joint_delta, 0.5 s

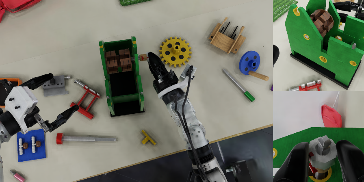R joints -26 1 -1 -2 91 6 -12, 404 -80 119, 98 20 1, 2 -1 -100, 25. L joints -73 86 -54 15 -76 12 -61, 341 151 229, 39 -86 -32, -91 -41 0, 81. Camera 149 32 835, 24 -7 -97, -27 -96 0

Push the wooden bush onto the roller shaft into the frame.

R501501502496503500500475 L500500500500500500500501
